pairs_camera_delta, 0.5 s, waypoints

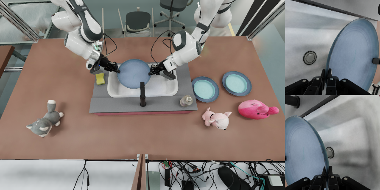R -180 -175 823, 62 36 70, -77 9 64, 7. L 58 -157 815, -66 25 71, -75 -21 -63, 8. Camera 937, -2 -34 -94

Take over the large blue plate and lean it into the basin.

R: position x=+0 y=+1 z=-1 rotation rx=+0.1 ry=-0.4 rz=+0.2 grip=+20 | L: position x=+1 y=+0 z=+0 rotation rx=+0.0 ry=+0.1 rz=+0.0 grip=-8
